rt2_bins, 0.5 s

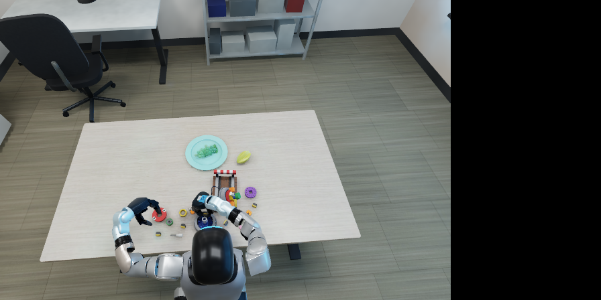R 271 45 53, -59 1 -81, 34 91 -24, 21, tips -54 68 112, -50 95 119, -62 49 36. L 240 262 147, -34 -48 -81, 82 -57 -1, 46, tips 4 54 125, 5 109 132, 42 42 54. Camera -154 -32 1215, 56 -3 -83, -7 -100 -1

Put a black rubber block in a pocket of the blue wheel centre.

0 128 127 127 142 124 129 244 128 128 128 128 128 128 128 128 128 128 128 128 128 128 128 117 128 128 128 128 128 128 128 128 128
